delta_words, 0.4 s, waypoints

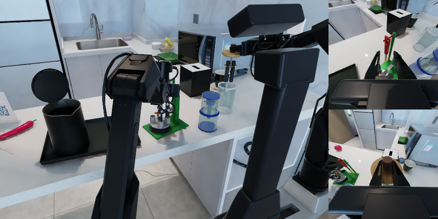R 302 220 934, -63 17 76, 77 -2 64, 22. L 11 354 809, 15 31 94, 99 2 -16, 37. Camera 533, 0 49 87, 100 0 0

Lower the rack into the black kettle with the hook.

R right 1 down 94 near 1 tipnear 1 close 22 L close 1
